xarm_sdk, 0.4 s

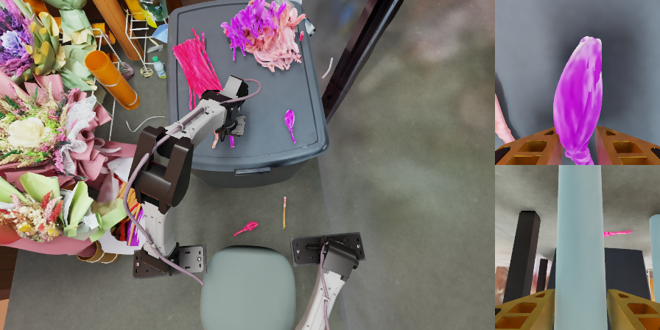R -235 -70 -287, 75 -9 -65, 6 100 -6, 35. L 404 28 19, 23 -5 -97, -24 -97 -1, 20. Camera 2 -2 822, 32 -2 -95, -8 -100 -1
right.set_servo_cartesian([-234.7, -70.0, -287.4, -174.7, 49.0, -179.6])
right.set_gripper_position(313)
left.set_servo_cartesian([403.7, 28.1, 19.4, -179.6, -13.7, -13.7])
left.set_gripper_position(182)

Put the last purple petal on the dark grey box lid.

right.set_servo_cartesian([-234.4, -70.1, -287.2, -174.7, 49.0, -179.6])
right.set_gripper_position(0)
left.set_servo_cartesian([404.2, 27.0, 20.6, -179.6, -13.7, -13.7])
left.set_gripper_position(638)
